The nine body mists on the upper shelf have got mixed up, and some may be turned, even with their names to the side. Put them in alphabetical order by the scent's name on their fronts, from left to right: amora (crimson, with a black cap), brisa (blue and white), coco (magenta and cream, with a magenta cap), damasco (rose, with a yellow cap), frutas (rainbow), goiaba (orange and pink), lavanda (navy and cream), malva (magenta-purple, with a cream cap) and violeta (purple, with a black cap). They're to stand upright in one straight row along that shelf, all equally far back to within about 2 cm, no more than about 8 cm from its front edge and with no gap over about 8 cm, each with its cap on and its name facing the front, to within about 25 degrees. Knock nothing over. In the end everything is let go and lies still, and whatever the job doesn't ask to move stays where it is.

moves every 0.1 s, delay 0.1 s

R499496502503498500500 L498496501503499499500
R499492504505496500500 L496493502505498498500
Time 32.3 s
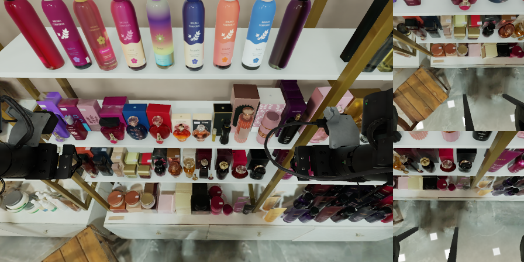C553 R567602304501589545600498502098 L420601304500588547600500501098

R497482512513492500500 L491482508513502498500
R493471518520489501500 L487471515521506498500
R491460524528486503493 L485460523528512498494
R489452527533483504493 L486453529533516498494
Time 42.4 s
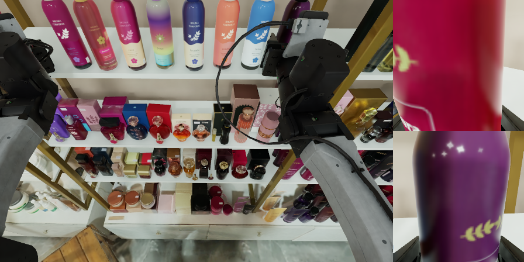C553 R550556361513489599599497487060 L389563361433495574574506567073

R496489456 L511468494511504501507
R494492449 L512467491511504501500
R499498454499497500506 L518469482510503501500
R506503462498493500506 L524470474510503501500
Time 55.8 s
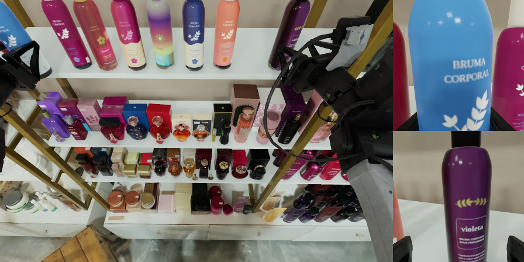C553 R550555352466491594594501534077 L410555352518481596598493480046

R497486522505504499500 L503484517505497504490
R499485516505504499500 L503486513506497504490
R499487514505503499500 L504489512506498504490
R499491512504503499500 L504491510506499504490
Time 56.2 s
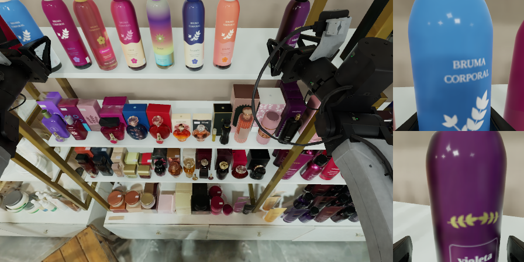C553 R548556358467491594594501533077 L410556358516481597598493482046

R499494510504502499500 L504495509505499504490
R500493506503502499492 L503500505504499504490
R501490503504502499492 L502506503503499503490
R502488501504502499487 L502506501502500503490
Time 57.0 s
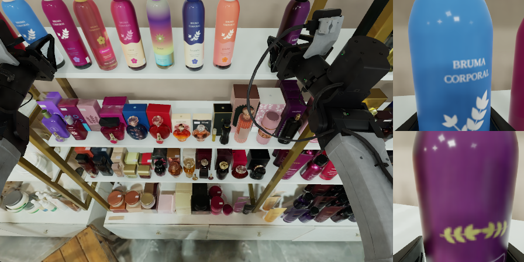C553 R548556361469489594595499531053 L411556360515475596599497483046

R500494500502501500489 L502506502
R499496500501500500487 L501506502498500501514
R499497499501500500489 L501506502498500500506
R496488499501502500490 L501506502498500500513
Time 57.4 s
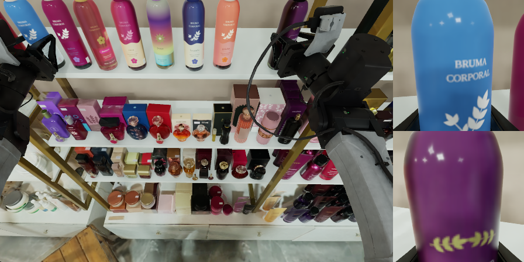C553 R548555362469489595595499531045 L411556360516475596599498483055

R494479498501505500490 L501506502498500500508
R487479498501511500490 L500505501498500499506
R483481495503517500490 L499504501
R482485494503523499490 L499501497
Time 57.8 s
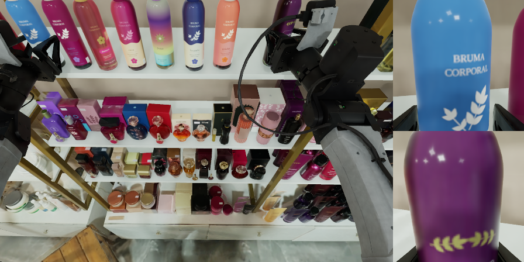C553 R542553363475491596597500525045 L411557360516475596599499483062

R485487493503527499490 L498498493
R492484493504529500490 L497496482499500499505
R497481493506531500490 L496492471
R504488495506527501490 L496487455
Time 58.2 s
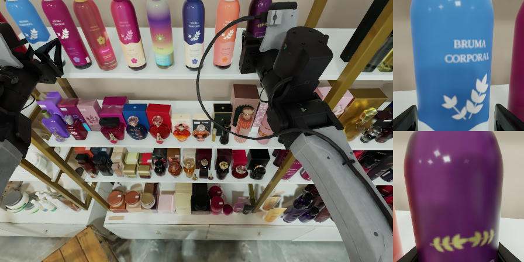C553 R530554363494493600600497506045 L411559359515478596599497484067

R509497495506522501490 L493482445
R514499495506515502490 L505483447500500500500
R513503496506510502490 L518485454498499500500
R512502496504506502490 L537491474493497499500
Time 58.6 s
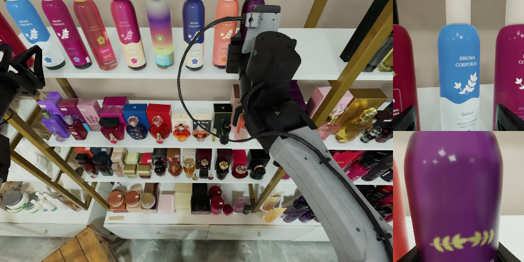C553 R529555363509491599599496491045 L409554344512476596599499487067

R509503496502504501490 L548497490490493499500
R507503496 L543502505489490499500
R506502496 L527501510490487500500
R506503496500502500505 L504499507493487501500
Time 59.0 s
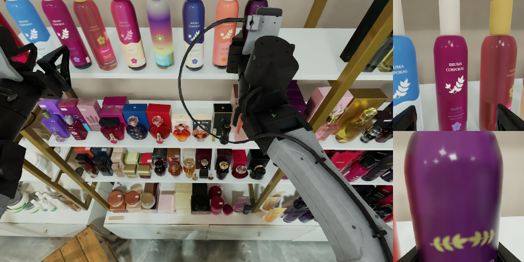C553 R530555363512488599599498487045 L431552340513483598599498487067

R506503496 L491499506496489500500
R505503496500501499514 L488500504498492500500
R504502497499501499505 L492497502499495500500
R502502498499500499511 L495494499
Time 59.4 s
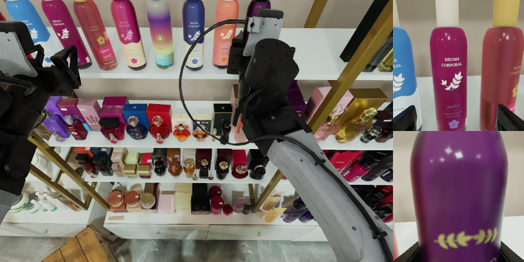C553 R531555362513487598599498486054 L429553342504488599600498496067

R500501499499499500506 L497492499
R499501499499499500505 L497491498
R498501500 L498491499
R498499496 L499494499
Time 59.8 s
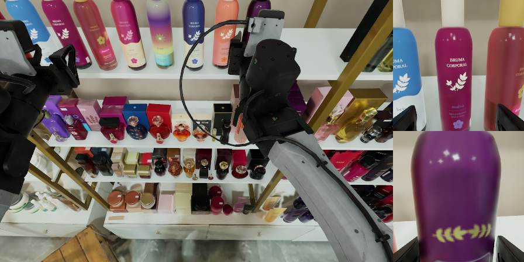C553 R531555362514487598599498486060 L428552342503488599600498497067

R498497493 L501498500
R497494482
R497494473
R494493461
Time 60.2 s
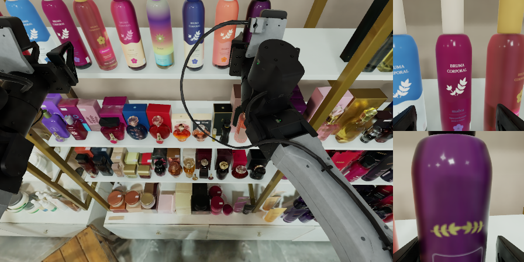C553 R532554359513488598599497486060 L428551342503487599600498497067

R493492453
R479494458500494500500
R466497466499489499500
R460503489498486499500
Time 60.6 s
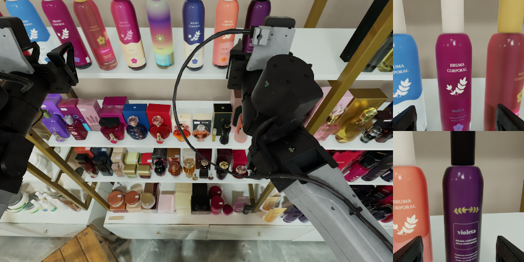C553 R526549341507485599600499493060 L428551342503487599600498497067

R459510506497486498500
R472512513497490498500
R479509513497493498500
R486503508499495500500
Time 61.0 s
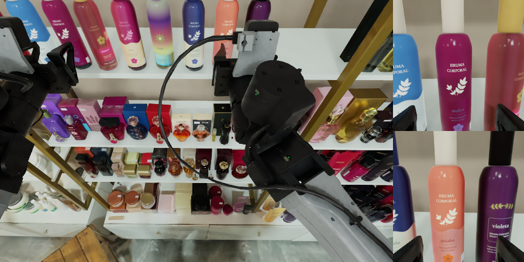C553 R519551341498487599600497501060 L428551342503487599600498497067

R490498505500497501500
R491497504501497501500
R491497504
R493499504
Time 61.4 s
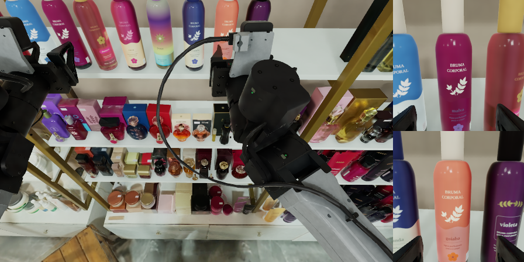C553 R517552342497488599600496503060 L428551342503487599600498497067

R495500503
R497499502
R499497500
R500496499
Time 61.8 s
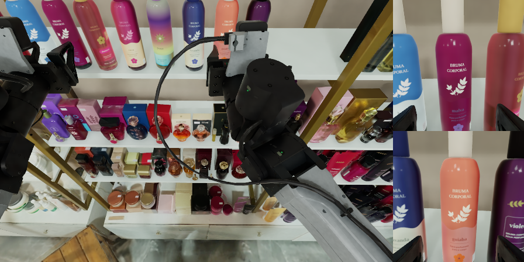C553 R516552343495488599600496505060 L428551342503487599600498497067

R501497499
hold
hold
hold
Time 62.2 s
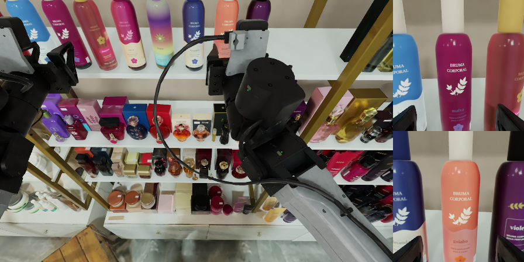C553 R515552343495488599600497505060 L428551342503487599600498497067

hold
hold
R499499513500504500500 L499501513500501500493
R498499526500508500500 L498501526500502500493
R498500536499508500500 L499500536
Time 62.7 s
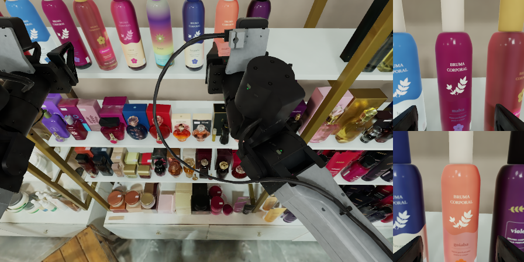C553 R514549345496486599600498504060 L428553345503489599600498497061

R501506538498507499500 L500496538
R504507531498505499500 L501491529504502500500
R508505526498504499500 L502486521505502500500
R507506521 L503486515506502500500
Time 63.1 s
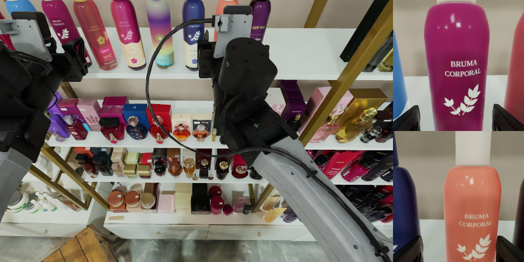C553 R513551356500487599600498500060 L427556357503492600600498497061

R505507520 L504487513505502500500
R502513517 L504492511505502500500
R501515516 L503495510504501500500
R501513511 L502494506504501500494
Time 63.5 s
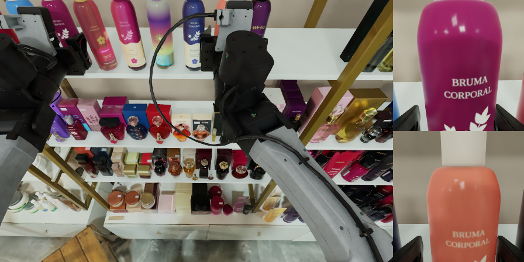C553 R514552361501487599600498498060 L427556362503490599600498497061

R501508508 L502493503503501500494
R502506505499500499495 L503491500503501500495
R502505504500500499495 L503491500503501500500
R502506504499500499495 L503491500503501500500
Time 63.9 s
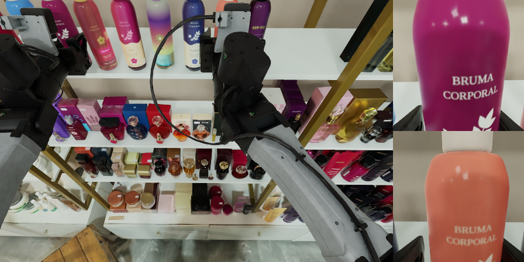C553 R514552362501487599600498499055 L427557362503490599600498497054

R502506504 L503491500503502500500
R501508504498501499488 L503492500503502500487
R500508504498501499489 L503494500502501500487
R499508503498500499487 L501497500501501500486
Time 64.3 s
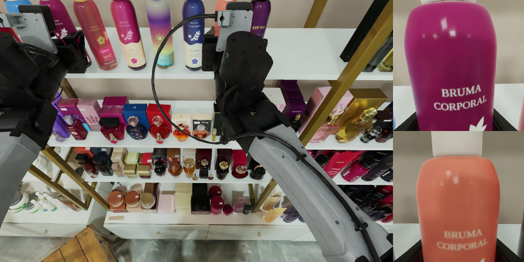C553 R514552362501486599600498499046 L427555362503488599600498496044

R499507503498500499489 L501497500501500500489
R499502502498500499490 L501492498501500500490
R499496501498500499490 L501487497501500500491
R499491489 L500481484
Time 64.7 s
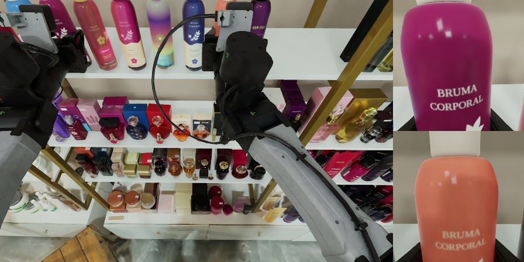C553 R514552362501487599600498499045 L427555363504489599600498496043

R500486476 L500476471
R502485456 L499475452503500500490
R504484439 L499474435504500500490
R516484433 L511476430505500500490
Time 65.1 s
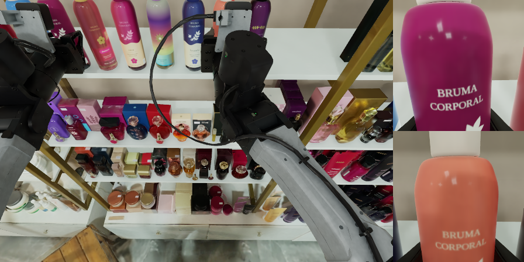C553 R513552356500489599600497500045 L428554356504492600600498496043

R529483437 L522479434505500500490
R551483454503503501490 L542487453504499500490
R565481467504504501490 L559497470
R575475478507503503490 L566503483500496501490
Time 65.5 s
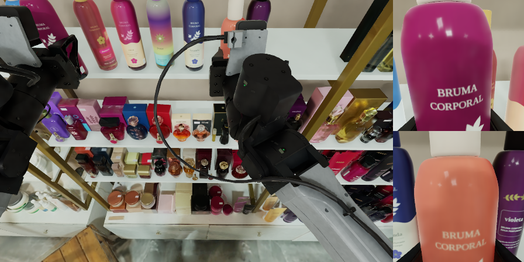C553 R523555343501495600600494499045 L444546338510486598599498489043

R572471481508500504490 L561506488499492501490
R563470484509496504490 L556504492500489501490
R555471488509493504490 L554500496501487500490
R539472493509492503490 L553491498503487499490
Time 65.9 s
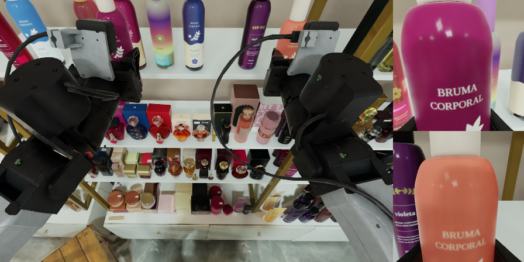C553 R551554344509496600599495491045 L473553336514493599599502486043

R524472496509491502490 L552481497506488497490
R505470495510491501490 L550475499508488495490
R493469494511492501490 L550475501508489494490
R491464489512494501490 L550478506506490495490
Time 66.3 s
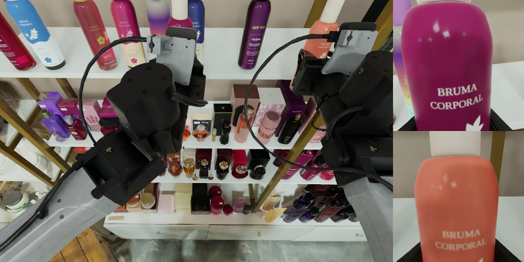C553 R560557346506499600600497494045 L496553336512492599599504489043

R494459485513496500490 L549482508505491496490
R496458484514498500490 L533484510504493496490
R496458484513499500490 L519486511503494497490
R497458484513499500490 L501486507502495497490
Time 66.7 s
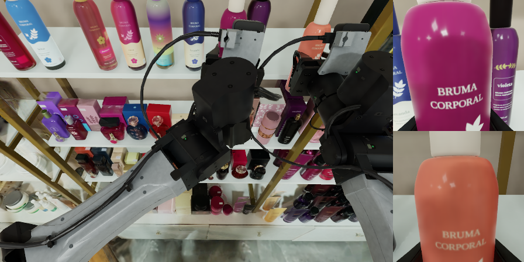C553 R558558347502500600600498498045 L517552340508489599600503492043

R499459485513500500490 L491485502502495497490
R499466486512500500490 L487489498501496498490
R499476488509500500490 L489491498501497499490
R499486492505500500490 L490492498
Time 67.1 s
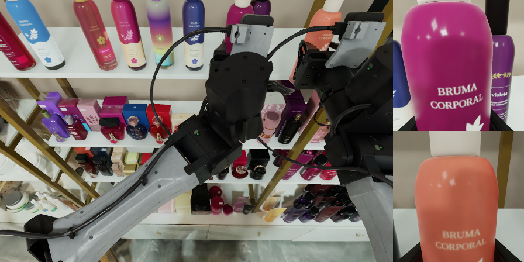C553 R558549344502490599600498498045 L519550341505488599600501496043

R499496498 L491491498
R499503502 L491492498
R500507504 L492492498
R500507504 L493492498
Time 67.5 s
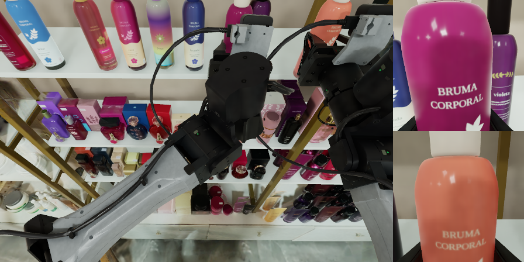C553 R558546342502486599600498498045 L518550341504488599600502496043

R500507504 L493492498
R500507504 L493492498
R500507504 L494492498
R500507504 L495493497
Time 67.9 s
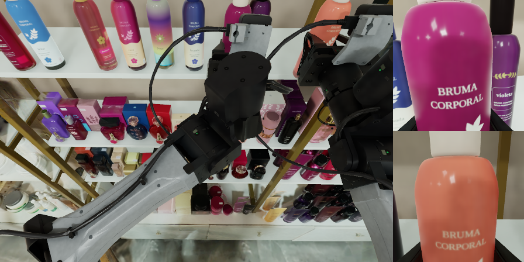C553 R558546342502486599600498498045 L517550342503488599600502497043

R500506503 L497494497
R500506503 L499497498
R500505503
R500503501 L502502501
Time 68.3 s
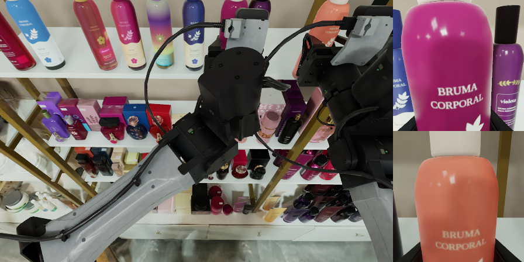C553 R558547343502487599600498498045 L516548341503487599600501497043

L502502501
L502502501
L502502501
L502502501
L502502501
L502502501
L502502501
L500504514
L498506527
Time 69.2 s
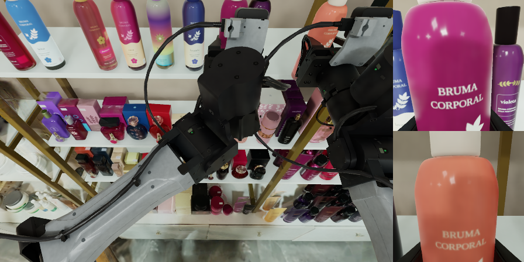C553 R558548343502488599600498498045 L515547341503486599600500497043

L500508538
L506516546498501502490
L515525542496503504490
L520530535495505505490
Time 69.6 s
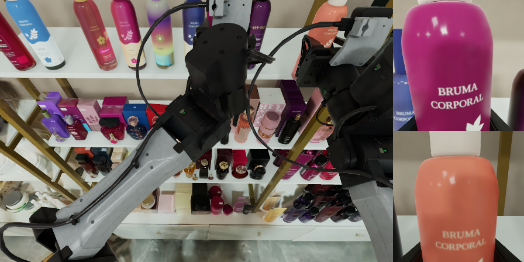C553 R558548343502488599600498498045 L511543352498483598600497502043

L519532528495505505490
L516529525496505503490
L512527521497504502490
L511526519498503501490
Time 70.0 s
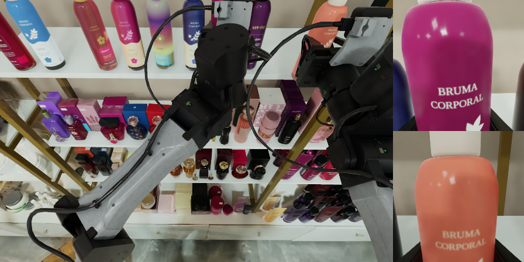C553 R558548343502488599600498498045 L513549358501485599600500499043

L511528514498503501490
L512533512498503501490
L512531510498503501490
L507516504
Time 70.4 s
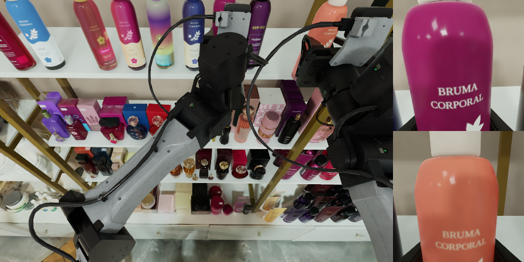C553 R558548343502488599600498498045 L515555361502486599600502499043

L504507501
L504507501
L504508501499502500505
L504508501
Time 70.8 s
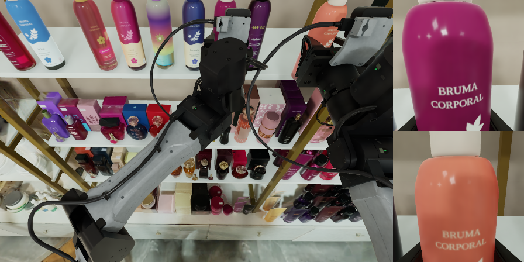C553 R558548343502488599600498498045 L515555361502486599600501498043

L503508501498502500514
L503508502498501501506
L503508502498500501511
L502509502498500502506
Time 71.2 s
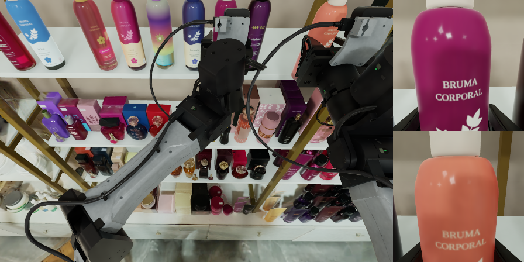C553 R558547343502488599600498498045 L515555361503485599600499497052

L502508502498499502505
L501507502498499502500
L500500497
L500498493
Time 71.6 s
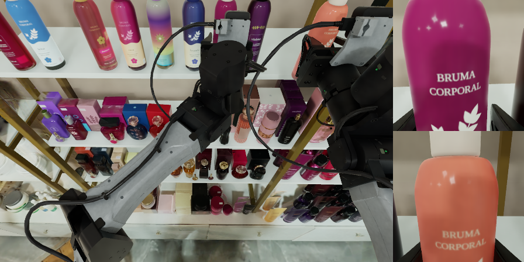C553 R558547343502488599600498498045 L515557361504486599600500496057

L500496482
L498494472
L497491457
L497485446
